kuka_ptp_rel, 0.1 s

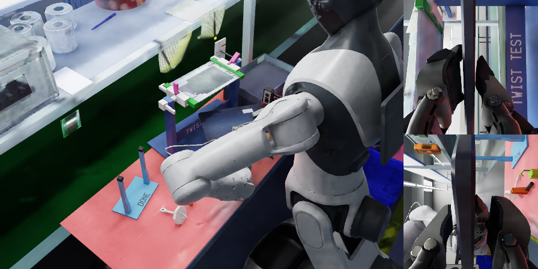R joints -109 -50 64 -121 16 -12 17, 274 -19 196, 56 83 -1, 1 -2 -100, 34. L joints 26 -31 38 -119 155 41 -41, 272 65 196, 61 -79 0, 0 0 -100, 9. Camera -311 890 1140, 49 -52 -69, -73 -69 0

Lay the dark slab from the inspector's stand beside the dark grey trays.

R: PTP_REL {A1 0.92, A2 -0.81, A3 -0.57, A4 0.38, A5 -0.28, A6 0.70, A7 0.01}
R: GRIP(29.9)
L: GRIP(0.0)
